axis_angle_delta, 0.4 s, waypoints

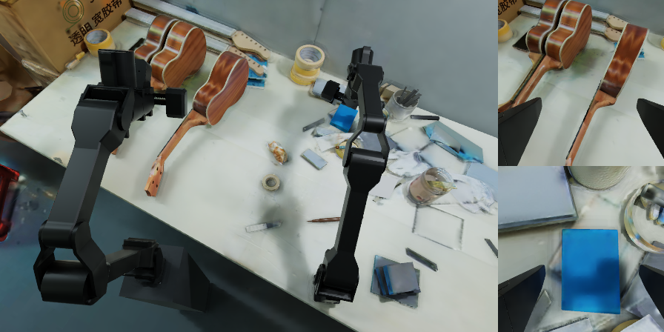R 566 -304 59, 34 -16 -93, -41 -91 1, 85. L 352 238 289, 77 2 -63, 2 -100 -1, 86. Camera -102 -23 828, 47 3 -88, 10 -99 2

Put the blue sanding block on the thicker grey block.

right position: 0.0 -0.1 -4.3; rotation: 0.54 0.53 -0.65 0.1; gripper: 8.6
left position: 0.0 0.0 0.0; rotation: -0.43 -0.78 0.46 0.1
